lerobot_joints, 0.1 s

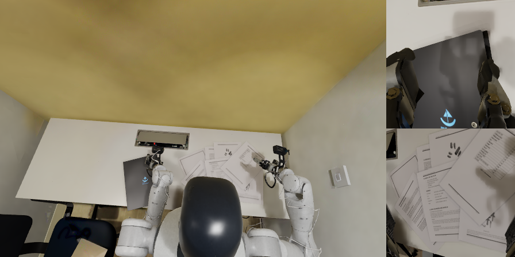R joints -93 -37 118 -125 -10 24 74, 406 -340 309, 63 33 -70, 1 -91 -42, 120. L joints 91 -92 -83 -111 123 6 -65, 425 320 122, 61 45 -65, 11 -86 -49, 62. Camera 75 31 1362, 43 3 -90, 7 -100 0
{"right_j1.pos": -93.1, "right_j2.pos": -36.8, "right_j3.pos": 118.0, "right_j4.pos": -124.6, "right_j5.pos": -10.2, "right_j6.pos": 23.8, "right_j7.pos": 73.9, "right_grip.pos": 100, "left_j1.pos": 91.2, "left_j2.pos": -91.5, "left_j3.pos": -83.1, "left_j4.pos": -110.9, "left_j5.pos": 122.5, "left_j6.pos": 5.5, "left_j7.pos": -65.1, "left_grip.pos": 52}

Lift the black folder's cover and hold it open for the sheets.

{"right_j1.pos": -94.7, "right_j2.pos": -35.1, "right_j3.pos": 118.4, "right_j4.pos": -124.6, "right_j5.pos": -9.0, "right_j6.pos": 24.1, "right_j7.pos": 72.6, "right_grip.pos": 100, "left_j1.pos": 84.6, "left_j2.pos": -94.7, "left_j3.pos": -79.3, "left_j4.pos": -98.6, "left_j5.pos": 131.8, "left_j6.pos": 12.5, "left_j7.pos": -67.2, "left_grip.pos": 35}
